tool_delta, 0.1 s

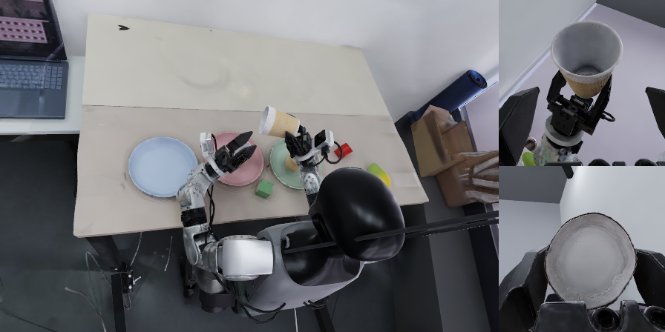R 260 544 423, -69 -71 15, 10 10 99, 56. L 181 591 394, 62 -67 41, -8 -57 -82, 82. Camera 806, 26 85 46, 96 -29 0

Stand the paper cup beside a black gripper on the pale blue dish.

R500496504502502499498 L500500500500500500501
